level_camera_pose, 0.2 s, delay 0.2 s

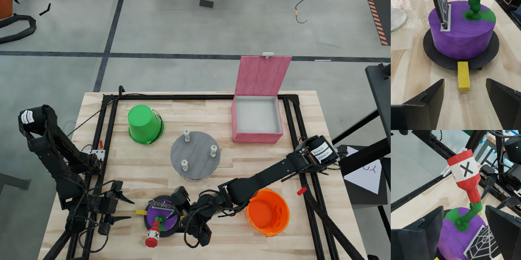R -84 747 25, -83 44 -33, -51 -39 76, 45. L -268 858 77, 81 57 -11, -13 1 -99, 46. Camera 919, -2 90 44, 100 2 0
R479687256417544467449461576045 L433715269581557489487501401046

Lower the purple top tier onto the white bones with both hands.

R482691257415546475458468585045 L433715269581557489487501401045
